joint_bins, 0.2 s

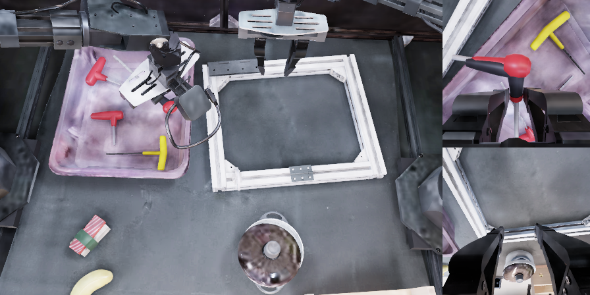R joints -36 16 -8 8 87 53, 206 -105 161, -18 0 -98, 1 -100 0, 35. L joints 21 13 7 6 74 61, 166 119 115, 7 12 -99, -74 68 3, 16. Camera -232 -25 778, 40 2 -92, 5 -100 0

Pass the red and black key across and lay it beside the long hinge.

131 137 114 128 132 131 138 122 131 123 130 128 152 0
